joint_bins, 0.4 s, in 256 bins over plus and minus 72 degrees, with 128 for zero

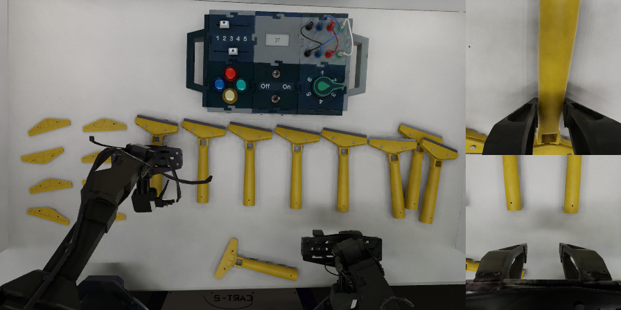R joints 21 -8 58 -1 42 -157, 192 -214 113, -1 0 -100, -2 -100 0, 44. L joints -16 31 25 0 33 162, 360 183 20, 1 -1 -100, 0 100 -1, 22. Camera 431 -9 875, -8 1 -100, 0 -100 -1

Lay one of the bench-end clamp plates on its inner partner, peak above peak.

128 128 128 128 128 128 159 128 128 128 128 128 128 158
